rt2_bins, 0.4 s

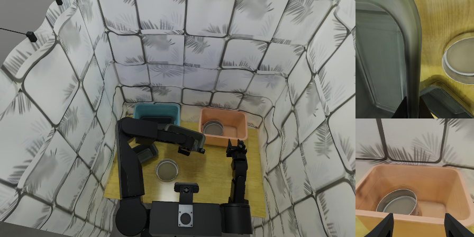R 444 -288 289, 98 1 -19, 1 -100 -1, 50. L 415 -4 248, 33 8 -94, -91 30 -29, 9. Camera -133 39 1378, 55 0 -83, 3 -100 2

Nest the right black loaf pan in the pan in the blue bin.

0 128 128 128 128 128 128 128 160 145 130 127 128 140 255
